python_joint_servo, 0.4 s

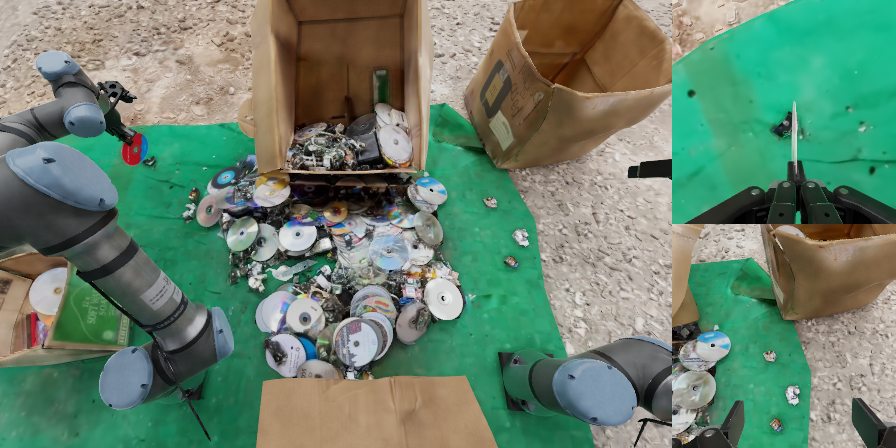R joints -73 -54 -112 -76 82 15, 376 -536 436, 49 1 -87, 0 -100 -1, 88. L joints -59 -122 -81 -57 95 50, 682 749 131, 9 15 -98, -31 -93 -17, 3. Camera 63 31 895, 40 2 -92, 2 -100 -2
right.servo_j([-1.271, -0.935, -1.952, -1.331, 1.436, 0.260])
right.gripper.move(0.088)
left.servo_j([-1.035, -2.128, -1.422, -1.003, 1.653, 0.864])
left.gripper.move(0.003)

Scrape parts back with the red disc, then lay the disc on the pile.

left.servo_j([-0.997, -2.244, -1.271, -1.025, 1.637, 0.936])
left.gripper.move(0.000)
